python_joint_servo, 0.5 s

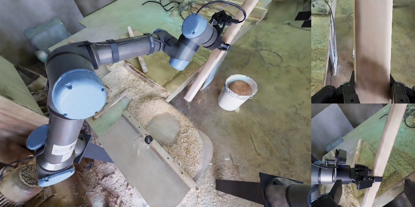R joints -73 -75 -124 -4 121 19, 488 -379 461, 61 72 -34, 53 -69 -50, 87. L joints -133 -136 -60 -24 89 -8, 602 -216 274, 55 -53 -64, -63 -77 10, 42. Camera -21 -56 716, 47 21 -86, 22 -97 -11
right.servo_j([-1.277, -1.309, -2.164, -0.069, 2.108, 0.329])
right.gripper.move(0.087)
left.servo_j([-2.316, -2.367, -1.048, -0.419, 1.561, -0.137])
left.gripper.move(0.042)

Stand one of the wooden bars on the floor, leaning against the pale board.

left.servo_j([-2.431, -2.313, -1.176, -0.097, 1.533, -0.004])
left.gripper.move(0.020)
